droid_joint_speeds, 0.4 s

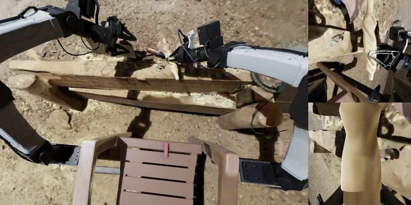R joints 33 132 98 -8 -35 48, 446 -30 94, 21 81 -55, 11 -58 -81, 32. L joints -19 120 100 -33 44 -49, 452 149 172, 18 -80 -57, 16 -55 82, 70. Camera 60 1 564, 34 6 -94, 8 -100 -4

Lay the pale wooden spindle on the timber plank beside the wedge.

[0.13, 0.07, 0.00, 0.24, 0.04, 0.27, 0.80, -0.05, 0.06, 0.00, 0.14, 0.05, -0.14, 0.29]
